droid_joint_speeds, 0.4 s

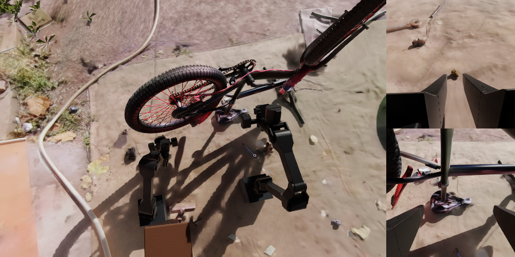R joints 0 70 73 -44 0 -1, 353 -311 387, 76 0 -65, 0 -100 1, 86. L joints -22 134 43 55 -21 -14, 433 198 32, 83 4 -55, 4 -100 -1, 20. Camera 20 64 1237, 34 -6 -94, -19 -98 0

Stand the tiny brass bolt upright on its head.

[0.00, 0.00, 0.00, 0.00, 0.00, 0.00, 0.00, 0.05, 0.20, 0.24, -0.02, 0.04, 0.04, 0.76]
